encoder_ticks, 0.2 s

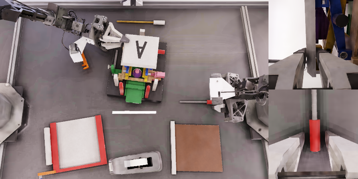R joints -14 -20 75 10 17 -20, 35 -279 14, 2 33 -94, 100 -3 0, 28. L joints 51 38 23 74 -83 60, 217 28 97, -36 -93 3, -3 -2 -100, 12. Camera -161 14 798, 30 -2 -96, -1 -100 1
1892,1821,2899,2162,2241,1815,28,2630,2480,2308,2891,1099,2736,12

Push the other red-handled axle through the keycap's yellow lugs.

1892,1830,2901,2162,2239,1808,28,2632,2480,2314,2906,1110,2737,0
